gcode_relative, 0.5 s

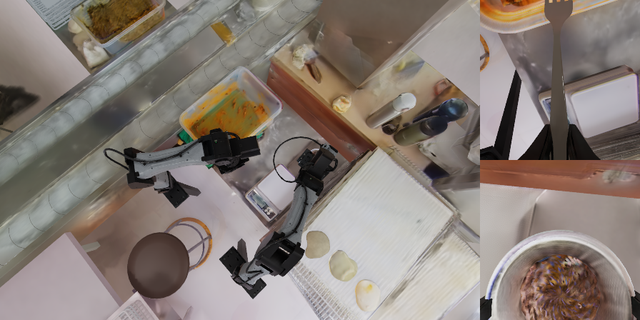R 538 -116 107, 62 8 -78, 14 -99 1, 77. L 269 81 228, 12 -11 -99, 95 -26 14, 13. Camera 183 -34 1027, 13 14 -98, 74 -68 0

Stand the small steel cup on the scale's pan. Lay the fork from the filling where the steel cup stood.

T1 G91 G1 X0.6 Y0.6 Z-0.4 A0.0 B0.0 C0.0 S67.6
T2 G91 G1 X0.1 Y1.4 Z9.7 A2.6 B-3.7 C-1.6 S0.0
